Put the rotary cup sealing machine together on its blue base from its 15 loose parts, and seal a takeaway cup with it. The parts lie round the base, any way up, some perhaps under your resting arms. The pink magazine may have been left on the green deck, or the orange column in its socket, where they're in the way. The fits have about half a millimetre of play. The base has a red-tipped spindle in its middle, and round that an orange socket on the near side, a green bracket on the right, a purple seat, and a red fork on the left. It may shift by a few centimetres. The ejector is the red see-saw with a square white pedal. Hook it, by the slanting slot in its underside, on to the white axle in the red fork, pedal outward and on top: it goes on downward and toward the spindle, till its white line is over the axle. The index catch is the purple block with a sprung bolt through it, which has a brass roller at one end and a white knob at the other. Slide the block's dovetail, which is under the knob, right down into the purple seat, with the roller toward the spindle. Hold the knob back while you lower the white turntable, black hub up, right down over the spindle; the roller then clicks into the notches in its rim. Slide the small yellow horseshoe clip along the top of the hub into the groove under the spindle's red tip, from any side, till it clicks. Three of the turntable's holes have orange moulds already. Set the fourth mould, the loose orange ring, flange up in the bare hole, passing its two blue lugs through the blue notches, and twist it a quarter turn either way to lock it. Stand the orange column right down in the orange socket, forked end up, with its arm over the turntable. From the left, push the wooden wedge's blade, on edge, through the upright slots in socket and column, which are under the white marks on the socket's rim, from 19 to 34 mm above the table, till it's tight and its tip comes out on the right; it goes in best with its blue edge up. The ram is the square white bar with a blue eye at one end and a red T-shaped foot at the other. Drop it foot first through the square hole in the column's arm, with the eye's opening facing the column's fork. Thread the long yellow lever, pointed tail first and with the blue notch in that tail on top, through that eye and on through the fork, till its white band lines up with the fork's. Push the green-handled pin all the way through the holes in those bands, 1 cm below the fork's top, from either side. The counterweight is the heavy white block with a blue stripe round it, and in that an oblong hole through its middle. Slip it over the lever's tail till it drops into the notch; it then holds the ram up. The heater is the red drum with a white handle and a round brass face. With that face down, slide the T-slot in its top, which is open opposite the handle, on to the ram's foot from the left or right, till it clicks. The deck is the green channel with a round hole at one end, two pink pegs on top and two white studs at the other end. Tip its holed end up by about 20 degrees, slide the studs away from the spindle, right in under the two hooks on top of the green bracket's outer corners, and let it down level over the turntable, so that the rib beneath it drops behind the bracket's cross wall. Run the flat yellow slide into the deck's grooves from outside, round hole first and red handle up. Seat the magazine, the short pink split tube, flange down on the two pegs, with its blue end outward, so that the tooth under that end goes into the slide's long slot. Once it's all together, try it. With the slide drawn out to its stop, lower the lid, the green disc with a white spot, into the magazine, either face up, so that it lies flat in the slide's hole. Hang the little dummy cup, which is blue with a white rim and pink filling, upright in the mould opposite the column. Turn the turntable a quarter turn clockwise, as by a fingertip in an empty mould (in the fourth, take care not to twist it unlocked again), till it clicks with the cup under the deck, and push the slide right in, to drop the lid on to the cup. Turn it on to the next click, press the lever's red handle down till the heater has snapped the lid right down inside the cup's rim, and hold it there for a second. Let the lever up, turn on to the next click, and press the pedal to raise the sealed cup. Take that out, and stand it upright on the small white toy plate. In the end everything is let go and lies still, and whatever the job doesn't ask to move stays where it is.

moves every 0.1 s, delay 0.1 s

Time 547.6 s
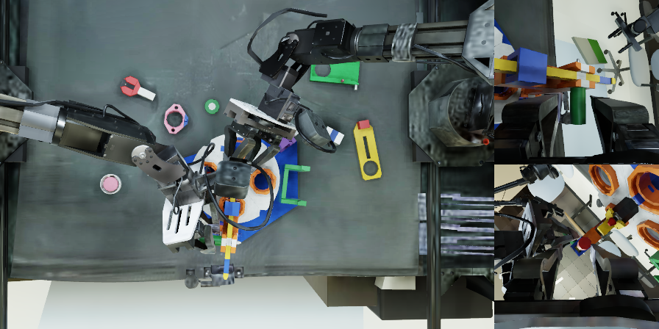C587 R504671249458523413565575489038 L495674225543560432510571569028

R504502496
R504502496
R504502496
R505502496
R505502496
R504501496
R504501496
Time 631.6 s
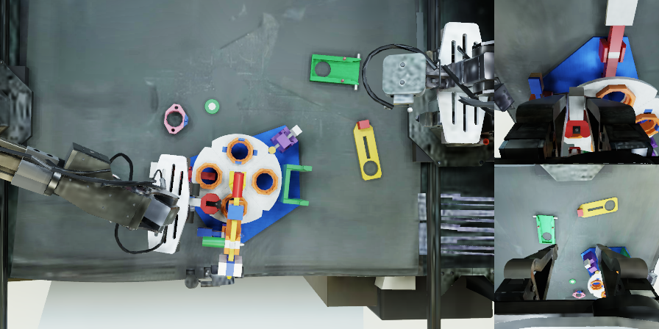C587 R572654279489599501497501400051 L487688237526597500488503401013

L499502497
L497502498
L497503498
L497503498
L497503498
L497503498
L497503498
L497503499
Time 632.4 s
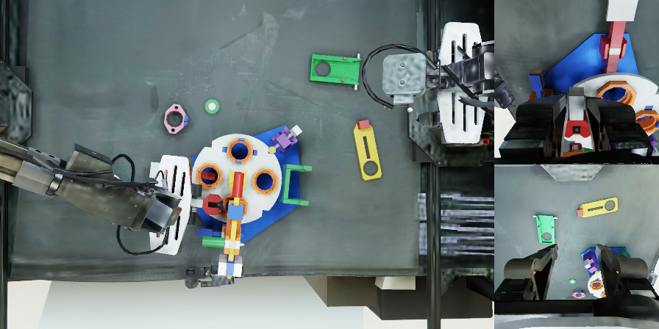C587 R572654279489599501497501400051 L487688237526597500488503401013

L497502499
L498501499
L498501499
L497502499
L498501498
L497502499
L498501499
L498501499
L497502499
L498501499
L498501499
L498501499
L498501498
L498501499
L498501499
L498501499
L498501499
L498501499
L498501499
L498501498
L498502499
L498501499
L498501499
L498501499
L498501499
L499501498
hold
L498501499
L498501499
L498501499
L498501500
L498501499
L501498498
L504496498
L507496497
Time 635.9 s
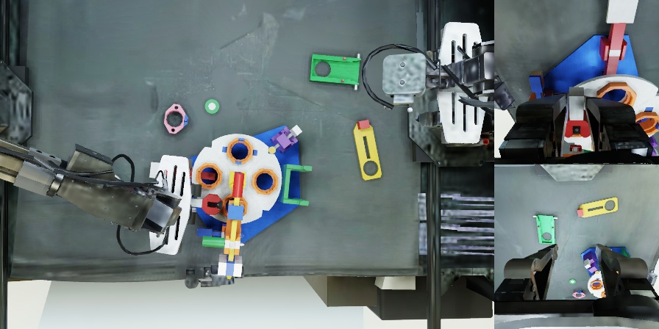C587 R572654279489599501497501400051 L487688237525597500488503401013

L508497497
L508497498
L508497499
L506497500
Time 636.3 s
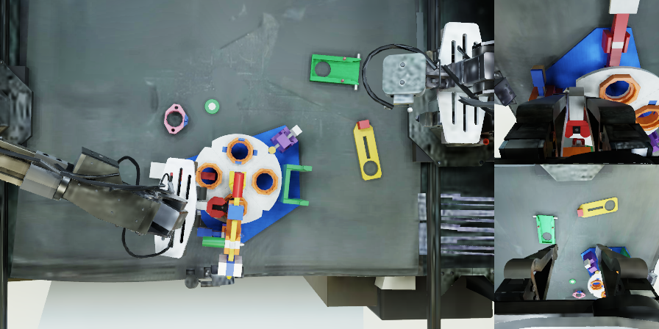C587 R572654279489599501497501400051 L489687235525597500488503401013

L504497501
L503495501
L503496502
L503496502
